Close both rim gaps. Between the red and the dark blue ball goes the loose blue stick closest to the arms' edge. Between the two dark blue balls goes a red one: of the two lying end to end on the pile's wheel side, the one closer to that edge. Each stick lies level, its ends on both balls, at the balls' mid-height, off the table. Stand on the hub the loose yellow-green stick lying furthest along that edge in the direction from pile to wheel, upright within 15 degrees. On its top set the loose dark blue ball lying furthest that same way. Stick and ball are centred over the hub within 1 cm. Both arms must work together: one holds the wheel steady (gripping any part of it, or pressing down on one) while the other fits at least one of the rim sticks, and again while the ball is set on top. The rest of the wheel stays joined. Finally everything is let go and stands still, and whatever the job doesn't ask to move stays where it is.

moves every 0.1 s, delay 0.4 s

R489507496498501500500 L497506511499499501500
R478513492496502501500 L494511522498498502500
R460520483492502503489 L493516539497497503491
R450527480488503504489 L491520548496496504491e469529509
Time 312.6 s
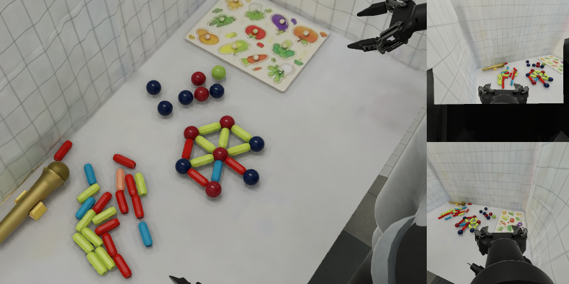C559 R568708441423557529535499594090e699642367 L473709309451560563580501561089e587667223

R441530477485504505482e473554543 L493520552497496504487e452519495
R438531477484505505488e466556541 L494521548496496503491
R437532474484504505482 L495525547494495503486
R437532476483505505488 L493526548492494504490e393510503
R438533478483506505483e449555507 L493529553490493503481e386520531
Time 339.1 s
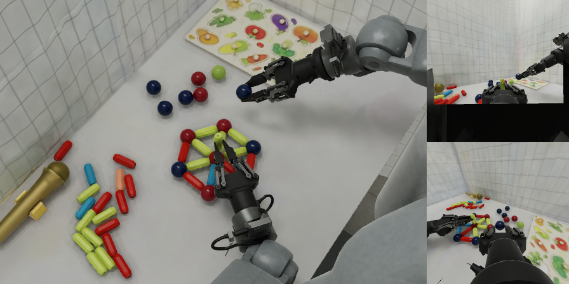C559 R514743427417556501502500600035e661694387 L501742399468502595595499532017e487678273

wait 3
L497502495500500501490
L494505490
L494506491
L498505495e506503491
L501502499e506504493
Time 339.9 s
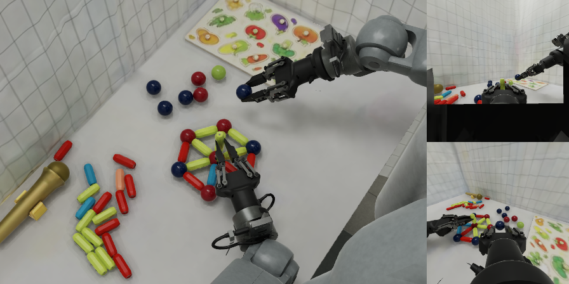C559 R514743427417556501502500600035e661694387 L502742399469502595595499531017e487678273

L498502498
L499501499
L499502499
L499501499
hold
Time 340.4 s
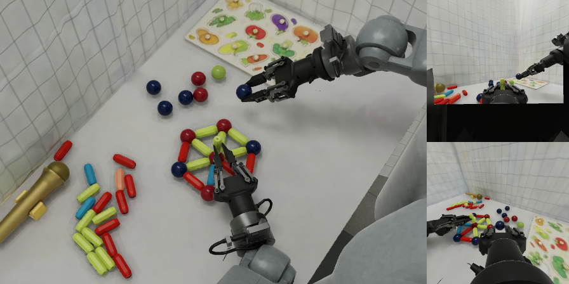C559 R514743427417556501502500600035e661694387 L501743397469501595595499531017e489678270

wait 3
L500502500
L500504499
L500504499
L500503500e510507491
L501505501e513510490
L498508499
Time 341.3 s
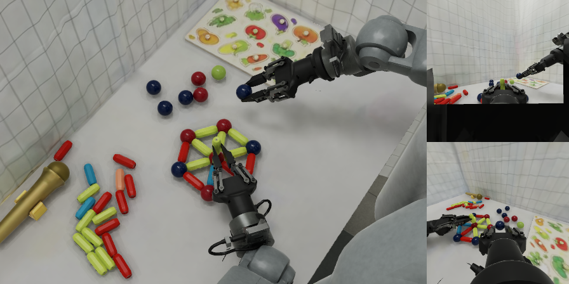C559 R514743427417556501502500600035e661694387 L500743397469502595595500531017e489679270

L498507499
L499505499
L499503499
L500502499
L500502499
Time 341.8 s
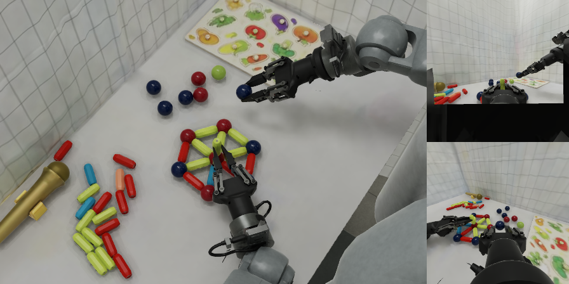C559 R514743427417556501502500600035e661694387 L500745397469501595595499531017e492681267

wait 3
L500502499500500501514
L500502499500500501511
L500501499500500500509
L500498501
L500497501
L500497501
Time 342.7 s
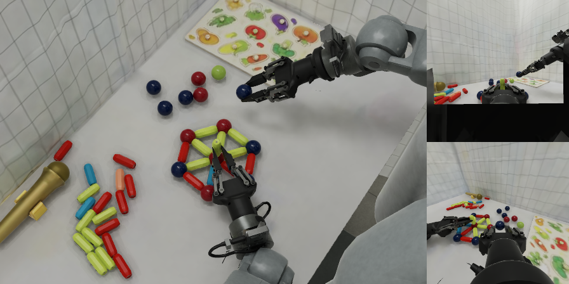C559 R514743427417556501502500600035e661694387 L500746397469501595595500531021e492681268

L500498501
R498496491499496503490 L502498495499499499500
R495493482498492505490 L504498489497498498500
R494491471497486510490 L506500487490492493500
R492487463496480515490e496501506 L507502488484487488500e508499480
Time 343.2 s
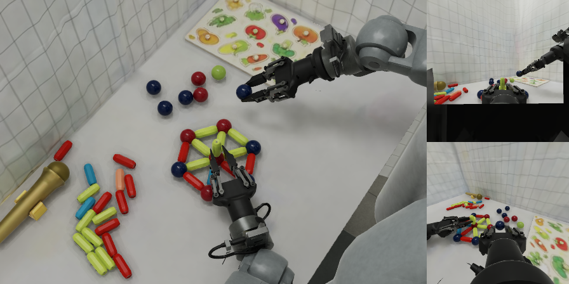C559 R514743427417556501502500600035e661694387 L500746396469501595595500531026e492681267

R492489461495477517490e487506507 L512498494482485485500e511505487
R490488464495477518490 L510499495480482484500
R487492468495481515490 L512499500481483485500
R486496472496485512490e467517498 L514500505483485485500
R485501481498492507490e469518486 L510503505485487488500
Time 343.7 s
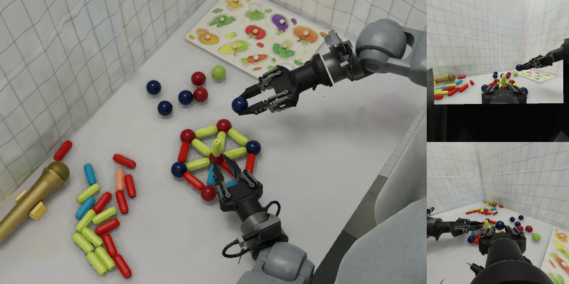C559 R511737413411538477476503597035e660694389 L501748391457523587589498545026e493681263

R483505491499498503490 L507502505487488490500e520522523
R489502497 L505503504490491493500e521519516
R496500498e490507487 L504503503493493494500
Re493505487 L501504500496496497500
R498498501
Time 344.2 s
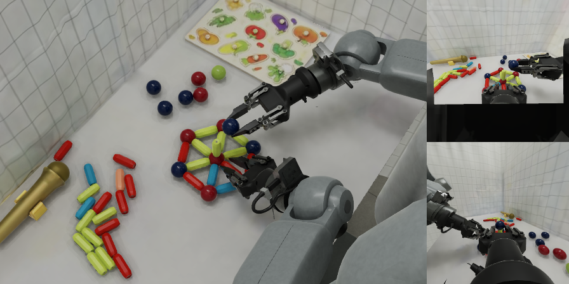C559 R505734398414518452451501587035e648700390 L505751390446560558572498569026e498687270

L500502499
L500501499
hold
R497501498 L499505500
R494502497 L498510502
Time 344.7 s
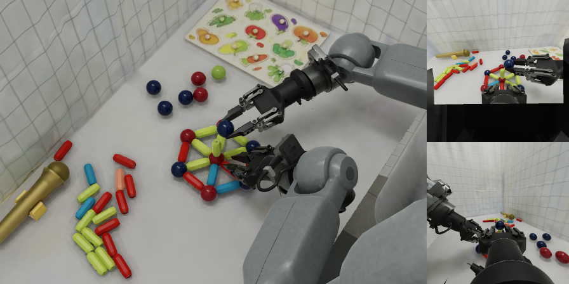C559 R503735398414517452451500587035e644702386 L506752391445568549566500575026e503692275

R491502495 L498513502
R489502494e488506490 L499515501e511506496
R491502494e488506489 L500513500e513507495
R492499496 L501510499
R496499499 L500505500
R498500501 L500502500
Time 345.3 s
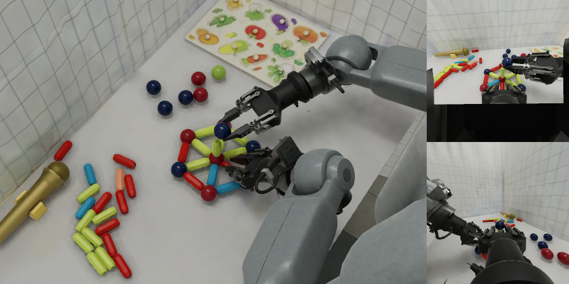C559 R501736396414518451451500587035e643702386 L506756391445568548566500575026e504693276

L501501501500500500474
L501500501500500500474e505503498
L501500500500500500483e505502497
L500500500500500500483
L500500501500501500483
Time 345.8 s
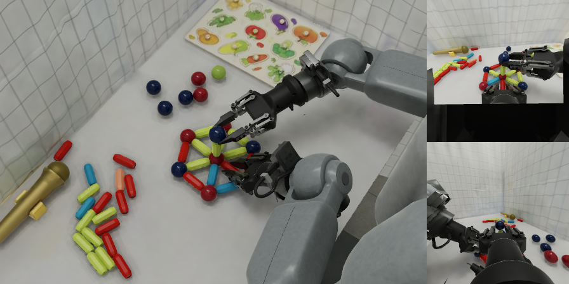C559 R499736395414517452451501587035e640704383 L506759391445568548566500575022e507694274

hold
hold
hold
hold
R499500500
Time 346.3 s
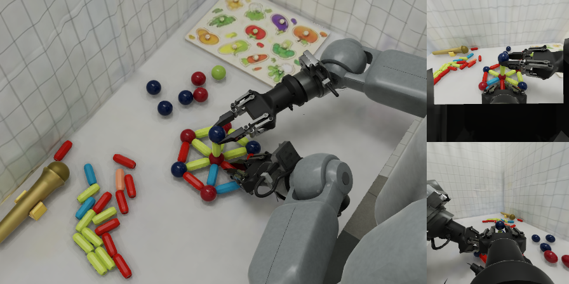C559 R499736395414517452451501587035e640704383 L506759391445568548566500575018e508695274

R499501499
R500502499
R500503499
R500506499
R500509499
R500507499
R501506499
R501504498
R501503498
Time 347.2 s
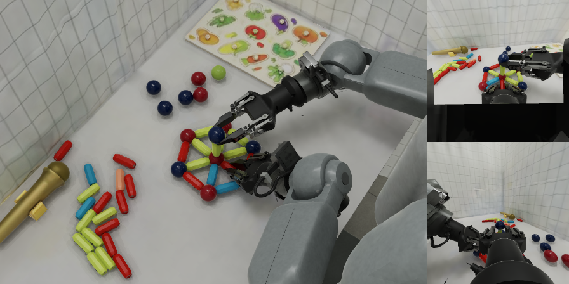C559 R498737395414517452451500587035e640704383 L506759391445568548567500575018e508695274

R500502498
R500502498
R501502498
hold
hold
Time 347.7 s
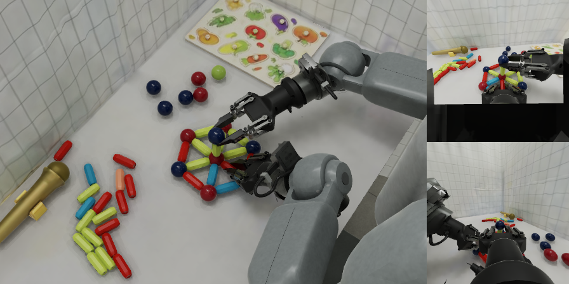C559 R498738396414517452451500587035e639704383 L506759391445568548567500575018e508695274

hold
R501501499501500500490
R501500498502500500490
R501500497503500501490
R502500497503500502490
R501500498502500501519 Le506503497
R501500499501500500519 Le506503497
R500500500500500500517
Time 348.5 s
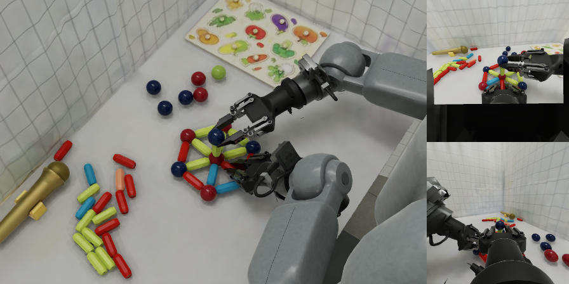C559 R498738395414518452451498587035e640704383 L506759391445568548567500575018e508695274

R499497501500500501506
R498496502
R498496502
R499497501
R509496506 L500500500500500500514
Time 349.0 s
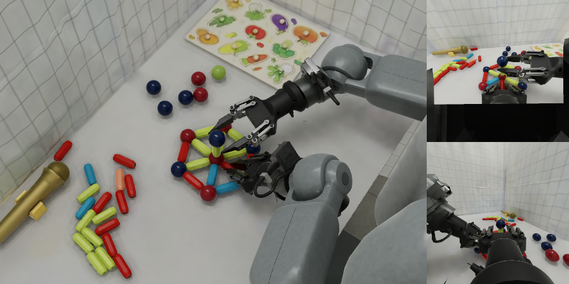C559 R499739394414519452451497587052e641704382 L506759391445568548567500575018e510696273

R519495512 L500500500500500500513
R529496519 L500500500500500500511
R534496521
R529497518 Le508503497
R522498514 Le509504496
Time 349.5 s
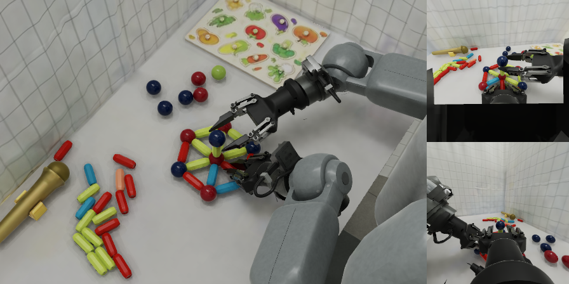C559 R501737395414517452451496587052e642703383 L506759391445568548566500575023e510696273

R511499507 L505486496
R505501503 L507471494
L509466495
L508470495e517506489
L504483497e518506491
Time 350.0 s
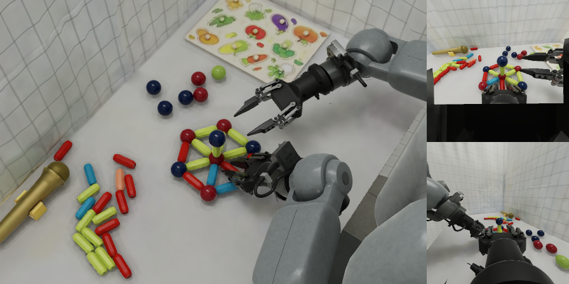C559 R513735402414518452451496587052e650700385 L506758391445569548566501575029e512697272

L502495498
hold
hold
hold
hold
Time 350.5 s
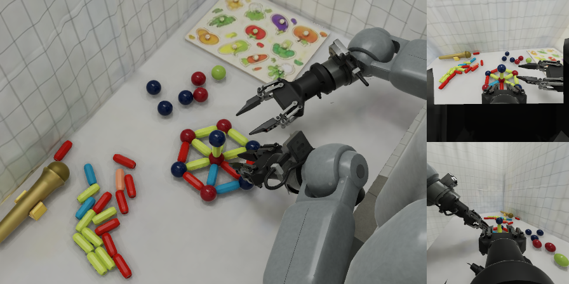C559 R514735402414518452451496587052e650700385 L509747389446569548567500575029e515697269

hold
hold
hold
hold
hold
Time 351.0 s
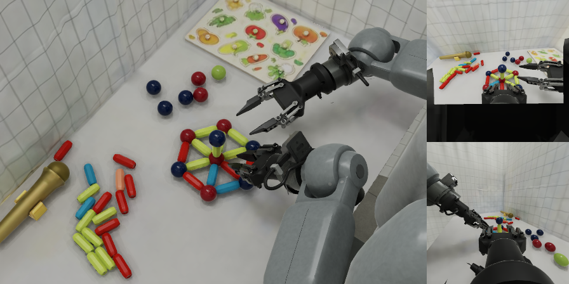C559 R514735403414518452451496587052e650700385 L509747388445569548566500575029e515698269

hold
hold
hold
hold
hold
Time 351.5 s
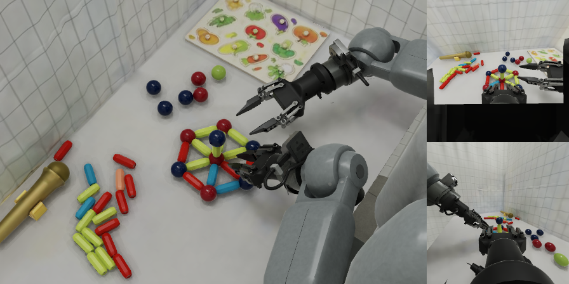C559 R514735403414518452451496587052e650700385 L509747388445569548566500575029e516698269

hold
hold
hold
hold
hold
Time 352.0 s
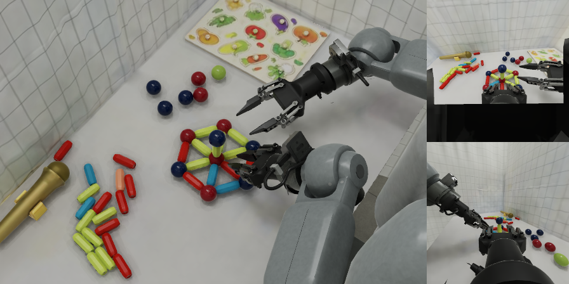C559 R514735403414518452451496587052e650700385 L509747388445568548566500575029e516698269

done
